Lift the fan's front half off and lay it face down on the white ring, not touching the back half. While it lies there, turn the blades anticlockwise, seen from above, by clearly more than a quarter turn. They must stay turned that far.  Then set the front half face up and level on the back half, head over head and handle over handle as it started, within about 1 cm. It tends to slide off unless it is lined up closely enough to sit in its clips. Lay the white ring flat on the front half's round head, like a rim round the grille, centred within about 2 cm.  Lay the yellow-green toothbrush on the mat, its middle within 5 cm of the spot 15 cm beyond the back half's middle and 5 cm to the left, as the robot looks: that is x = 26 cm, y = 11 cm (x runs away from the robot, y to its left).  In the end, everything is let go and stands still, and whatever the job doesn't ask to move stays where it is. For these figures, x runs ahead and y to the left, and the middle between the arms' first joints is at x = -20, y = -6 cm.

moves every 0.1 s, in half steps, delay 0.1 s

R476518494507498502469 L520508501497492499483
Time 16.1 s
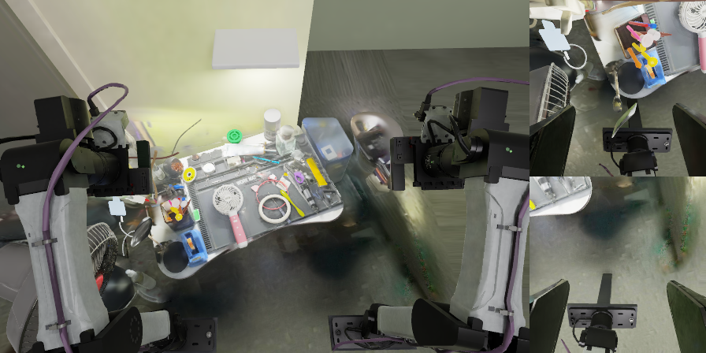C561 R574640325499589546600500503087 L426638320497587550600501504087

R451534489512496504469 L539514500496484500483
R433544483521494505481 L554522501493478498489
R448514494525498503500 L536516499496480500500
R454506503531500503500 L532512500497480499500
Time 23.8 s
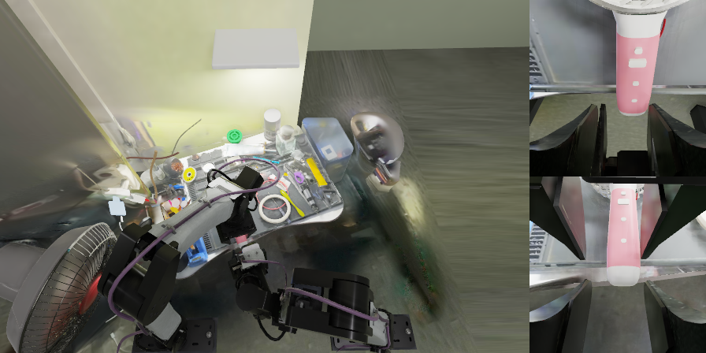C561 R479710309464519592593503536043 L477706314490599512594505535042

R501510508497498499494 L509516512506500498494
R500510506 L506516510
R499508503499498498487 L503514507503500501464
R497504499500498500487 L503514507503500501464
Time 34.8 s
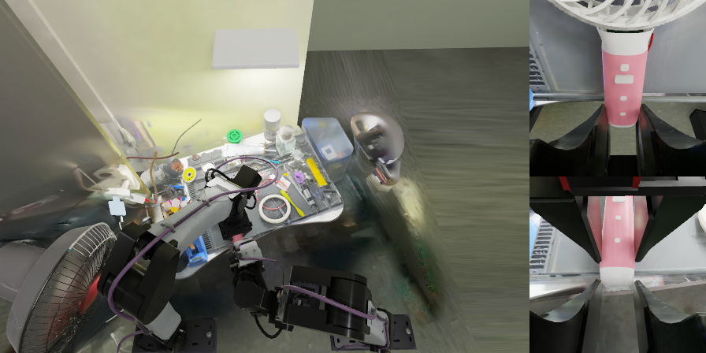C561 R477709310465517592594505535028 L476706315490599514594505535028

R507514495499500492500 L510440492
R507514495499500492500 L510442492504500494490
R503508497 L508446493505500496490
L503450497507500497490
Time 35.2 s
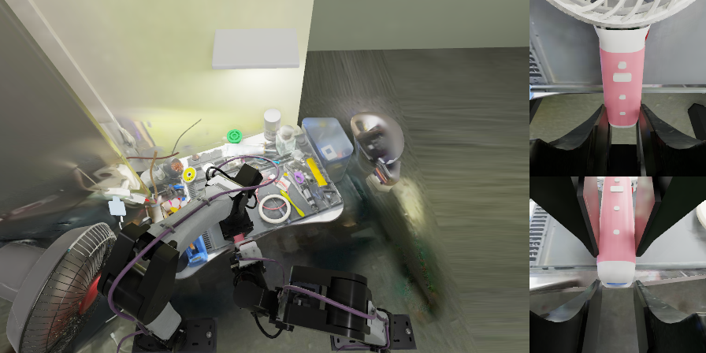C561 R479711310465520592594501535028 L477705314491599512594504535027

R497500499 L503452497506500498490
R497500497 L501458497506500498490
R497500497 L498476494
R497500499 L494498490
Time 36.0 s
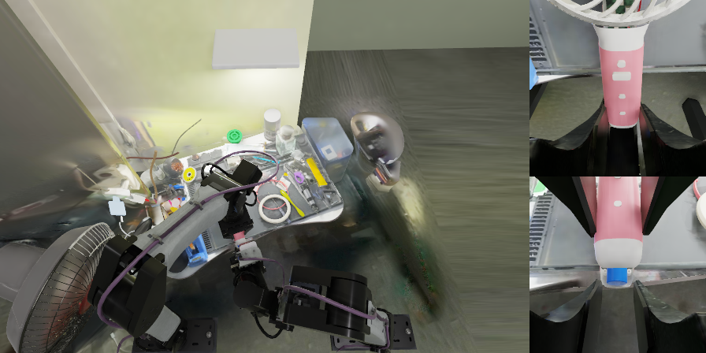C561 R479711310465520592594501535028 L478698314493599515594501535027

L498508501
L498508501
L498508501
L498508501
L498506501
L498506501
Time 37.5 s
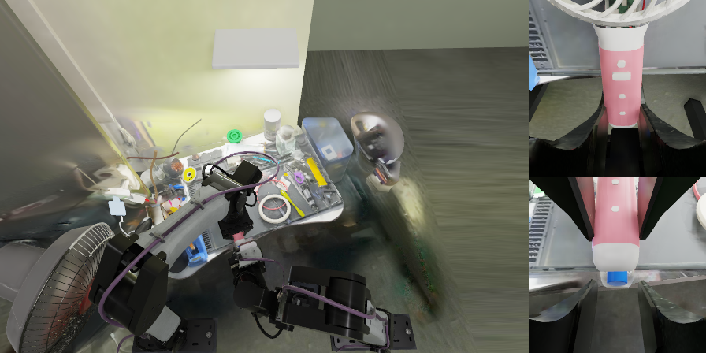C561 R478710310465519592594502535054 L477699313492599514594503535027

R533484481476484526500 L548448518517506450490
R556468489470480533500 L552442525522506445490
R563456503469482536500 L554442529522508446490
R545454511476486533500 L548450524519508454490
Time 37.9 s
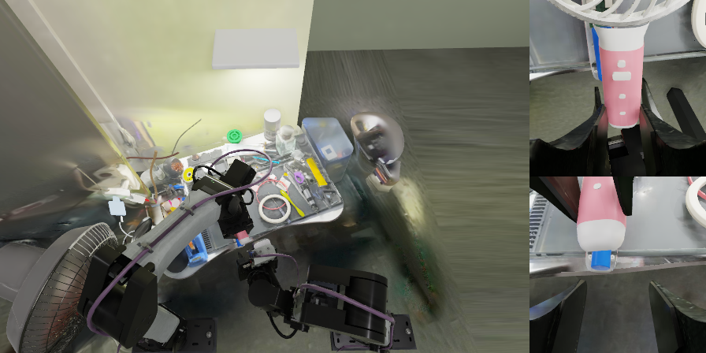C561 R489710309458527587591513540056 L482695314510598519593484534027

R532444511476482537500 L548450524519508454490
R526428511476480544500 L546448525521508453490
R521416515481482546500 L542446525520508456490
R517406515483480550500 L545440528523508453490
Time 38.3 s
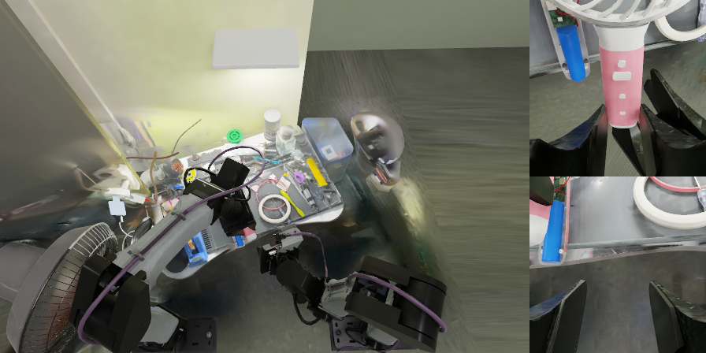C561 R500706313454535582588528538056 L486692316525594522589468532027

R520412512482476548500 L548438529524508452490
R521418509483478545500 L544440526523508455490
R520412507486476546500 L545434528523508455490
R520414503486472546500 L546432531524508452490
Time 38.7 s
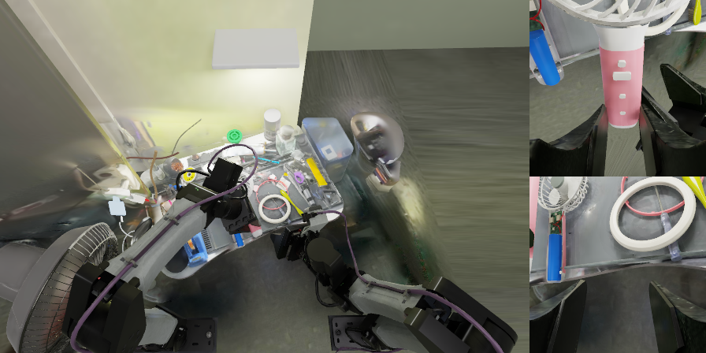C561 R508699317446536576581546536056 L490690318539588526584454529027

R522410507488474546500 L546432530524506452490
R521400509492474546500 L545428528524506452490
R518390512494470545500 L546424530526506451490
R517378521500472545500 L544422530526506451490
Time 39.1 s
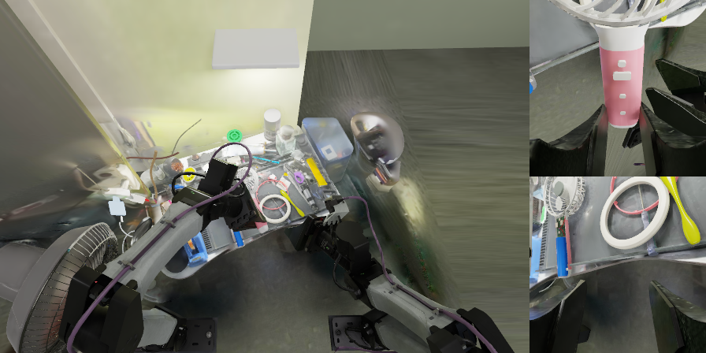C561 R519696320439539569572564527056 L494687320553580529576441526027

R518366525503472548500 L546418530527506449490
R520364518502468551500 L546414531529506446490
R516378513504470544500 L543416528528506451490
R504386516502472544500 L544408530531508447490
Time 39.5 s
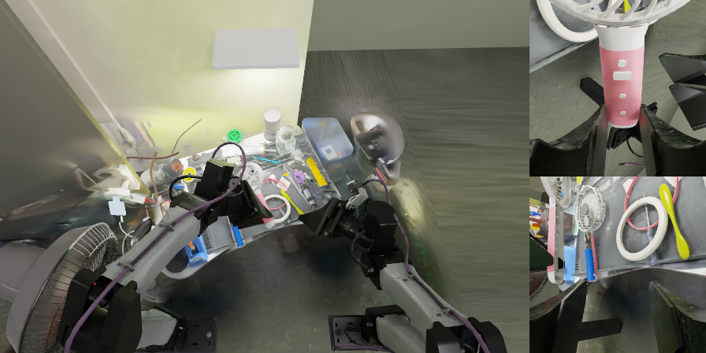C561 R527685326430531564556580523056 L499684322565569533565428523027

R494388517500472545500 L546400531533508442490
R486392525497476548500 L548394531536508437490
R483388534501478547500 L550390530538508436490
R475386531505478547500 L550384530539510434490
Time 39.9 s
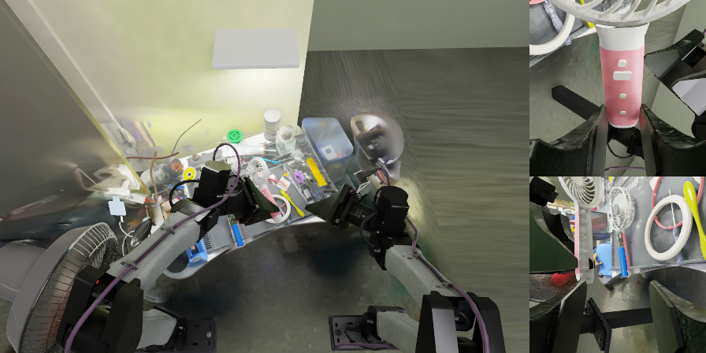C561 R526680328419525554536593511056 L504680325577552537549415519027

R475384531507478547500 L548382529541510435490
R477384528509480546500 L546388525539512436490
R476384526509480546500 L544396520538512436490
R480396521514482537500 L537412513534512448490
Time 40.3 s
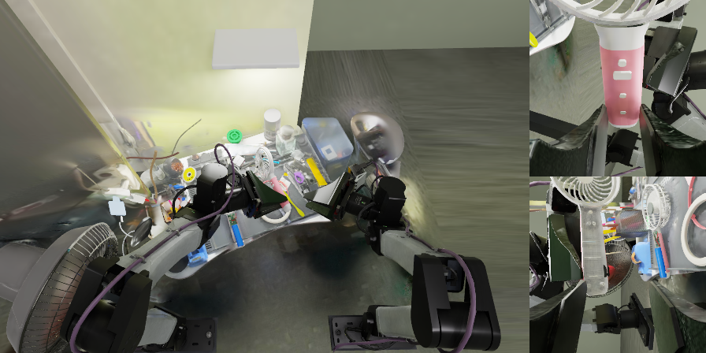C561 R524675334413513548513599497056 L510673329586528542526404510027

R482408515519484527500 L529426504529512459490
R483416506522486519500 L526434496526514468490
R483424506524486517500 L521446494522512472490
R485434506523488515500 L521458492519512478490
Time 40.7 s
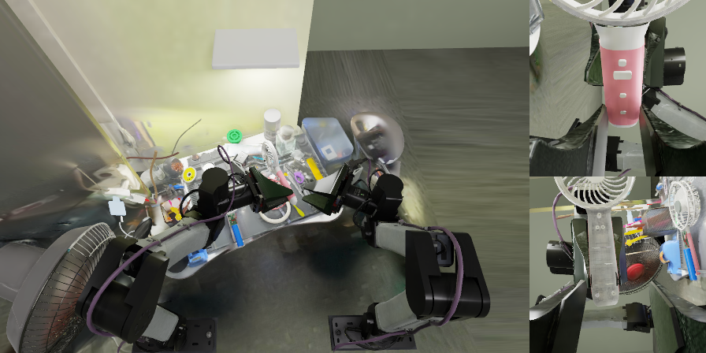C561 R522672336411505545501600491056 L513670332590514542513401506027

R488438502525490510500 L515462490517512483490
R490436497528492506500 L511460489518510486490
R492434497531492503500 L506458489519510488490
R492438497533492502500 L506460487517510489490
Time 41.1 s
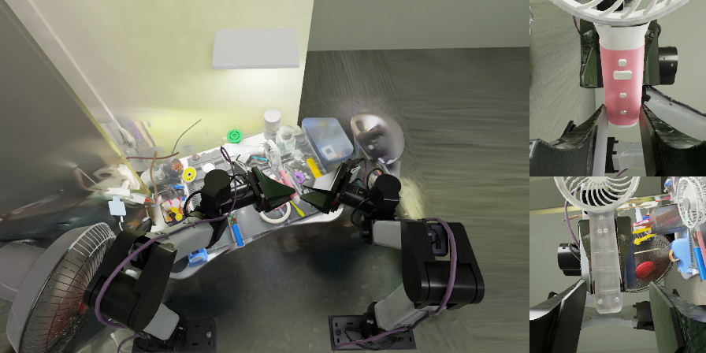C561 R522672337410503544497599487056 L515670332590511542510401505027

R492440497532492500500 L506464487517510489490
R494446496530494501500 L504466488516510492490
R496458495523496500500 L505470490514508492490
R498468494519498499500 L502478493510506494490
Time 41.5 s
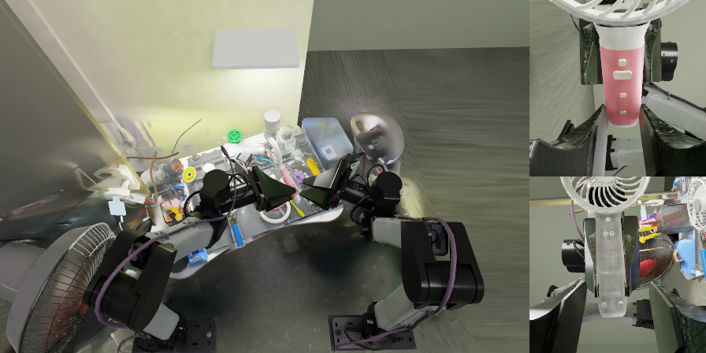C561 R521668337409499541497600495056 L515667331592507539507400501027

R499476496513500499500 L501484497507502497490
R499488498508502499500 L500490500
L501496502
R501504502 L501496502
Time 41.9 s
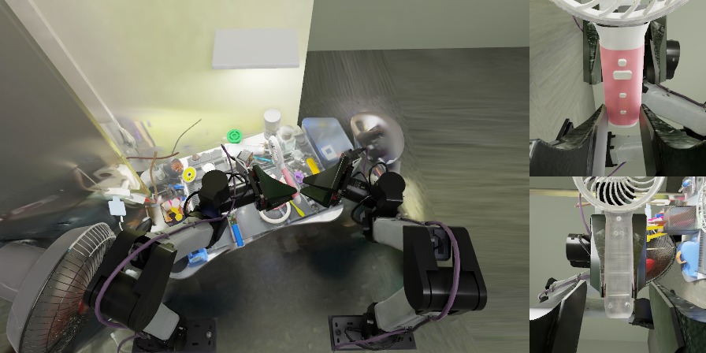C561 R520664337408497540497600501056 L515666330592504538505400499027

R501504504 L501496502
R501504504 L499496503
R501506502 L499496503
R501504502 L499496503
R501506502 L499496503
R501504502
R501504502 L499496503
R501504502
R483504513
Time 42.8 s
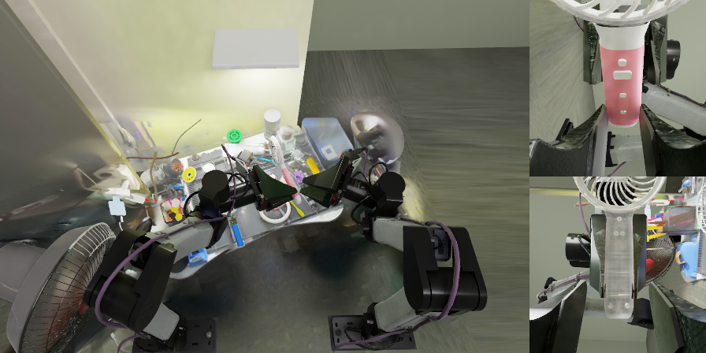C561 R520664337408497540497600502056 L515666330592504538505400498027

R466504524496504501500
R459502527
R463504531
R474512532494506502500
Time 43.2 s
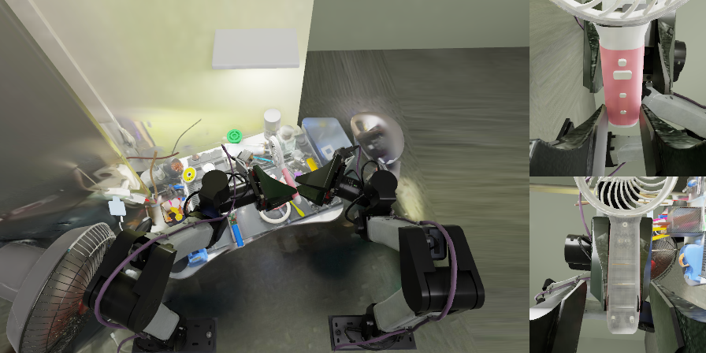C561 R514662337408495539497600504056 L515666330592505538506400498027

R479518529492504501500
R484520525492502501500
R489516521494502500500
R494514517494502500500
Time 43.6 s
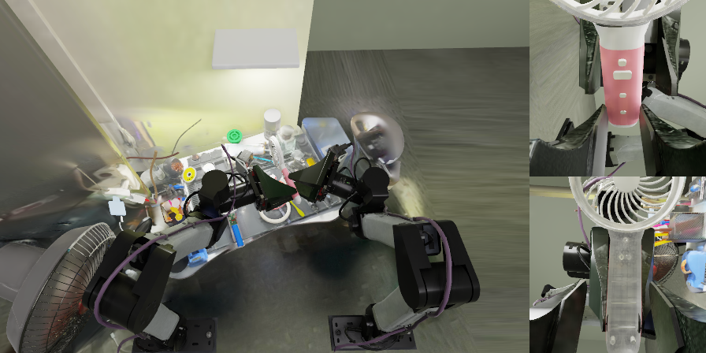C561 R511662339408495539497600504056 L515666330592505538506400499027

R496516517494502500500
R498516516494502500486
R498516516494502500486
R498516516494502500491
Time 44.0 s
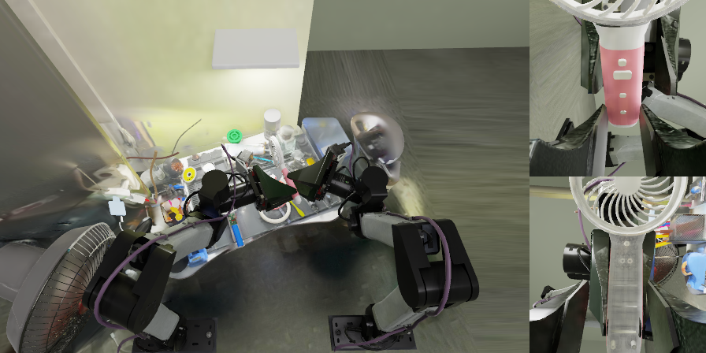C561 R511662339408495540497600504043 L515666330592505538506400498027

R497516514494502500500
R498514511494502500460
R498506507496500501460
R499502503498500501473
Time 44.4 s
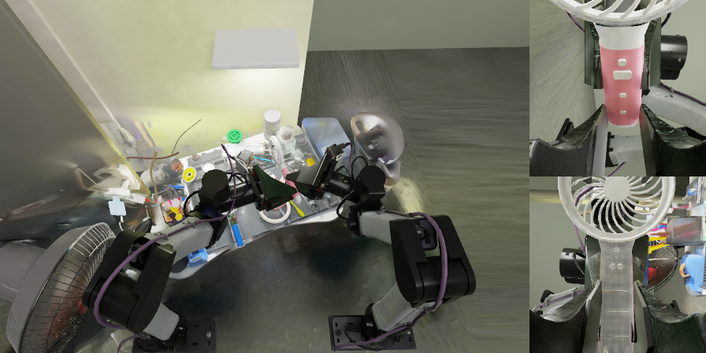C561 R511664341409496540497600502028 L515666330592505538506400498027

R499502503498500501473
R500502500498500501473
L500500500501500497519
L500498500501500497519
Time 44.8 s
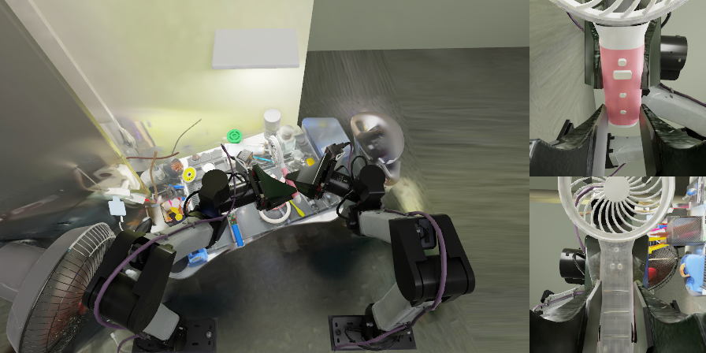C561 R511664341408496540496600502028 L515666331592505539506400499028

L500498500502500499518
hold
R501496497 L501500497
R501496497
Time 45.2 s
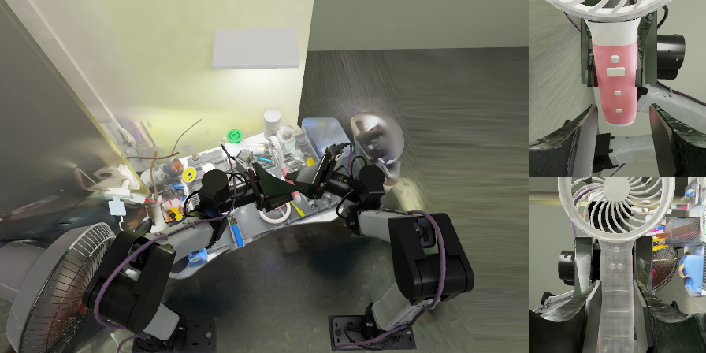C561 R511665342409497541497600501028 L515666331592505539506400498046

R501496497
R510516494505496485490 L479510489506510510500
R519534493509490469490 L455520479511518524500
R521542488518488457490 L445526478518524536500
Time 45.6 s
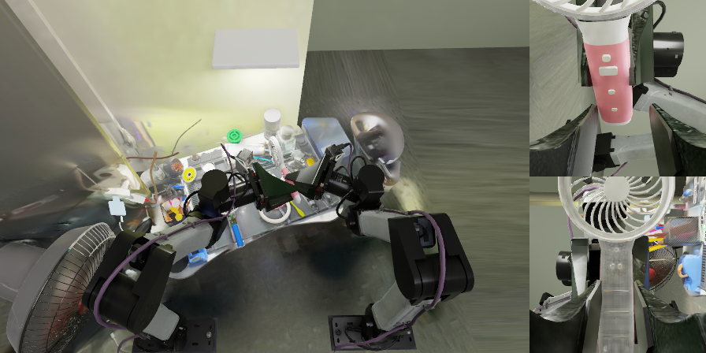C561 R511667342408501540501600500028 L514666330593506537509401495046

R520538479526488451490 L441526486521528539500
R516538468529486448490 L451536489521532543500
R512540463529484448490 L454556486514534546500
R510540466529484448490 L452568480511534550500
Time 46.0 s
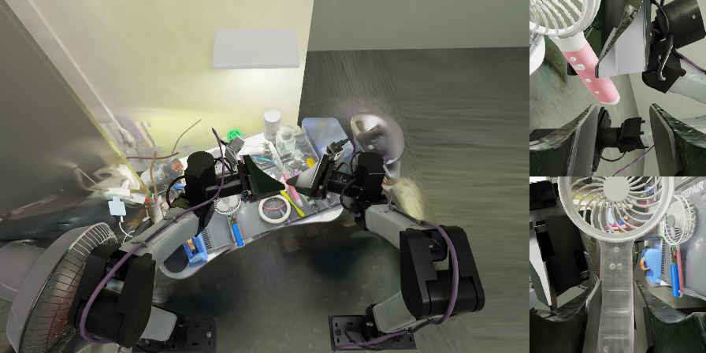C561 R512672341409518537524596513028 L505665333594517531525407474046

R511540468531486447490 L451568478510534548500
R509540467530486445490 L450572476508534548500
R506536466531486447490 L448580477503534548500
R508532471533486447490 L446584476502532549500
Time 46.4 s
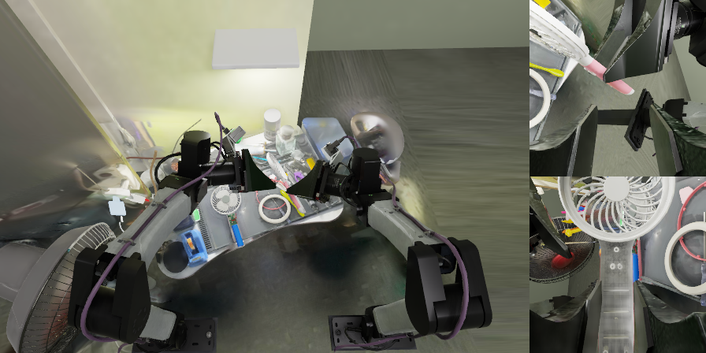C561 R513679337414535536546585526028 L499666336591533524540421455046

R509530473533486447490 L444584477502530549500
R510526477533486447490 L442578477502528549500
R511524479534486448490 L441574480504528550500
R514522480534488448490 L440572483504528550500
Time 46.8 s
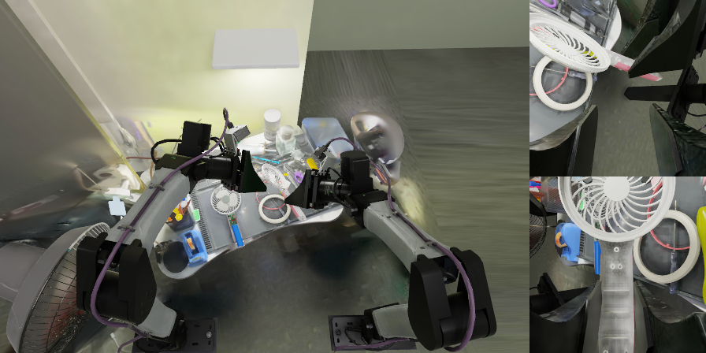C561 R513685334422552536563567539028 L492671339585550519550438440046

R514522482534488448490 L440572483504528550500
R514520482534488448490 L440574483504526550500
R515524483534488448490 L439574481504526550500
R517526483534490448490 L441576480504526550500
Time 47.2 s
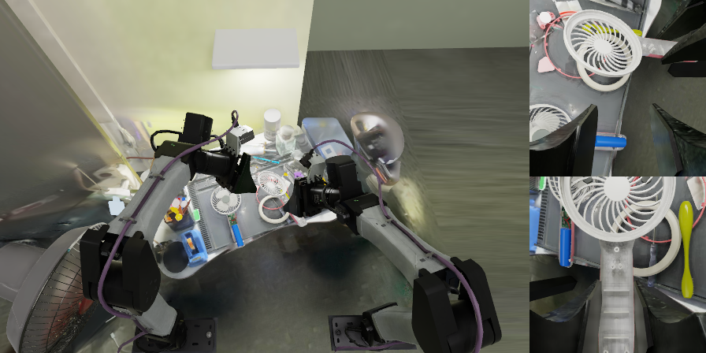C561 R512689332434563540574544552028 L485676341574565519554460426046

R518530480531490447490 L443576481506526549500
R517534478528492451490 L444578483506526549500
R518536480528492455490 L446578482506528549500
R519546482522492464490 L450580476504528550500
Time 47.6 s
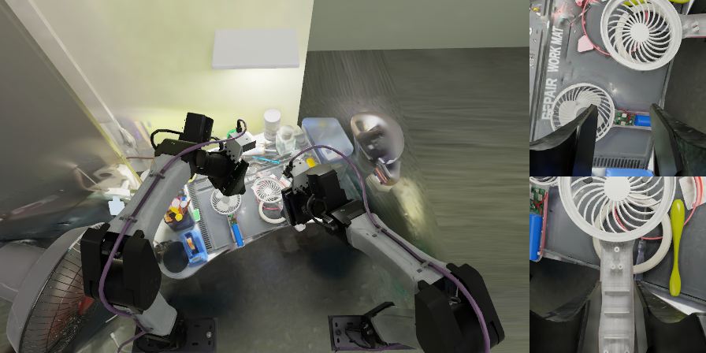C561 R511694329447572546577519560028 L478681345560576524553484417046

R517546487517492472490 L452584471502526549500
R513528499515496483490 L462576468495520538500
R506514504512496491490 L461570472497520536500
R505510502507496495490 L465558481501518532500
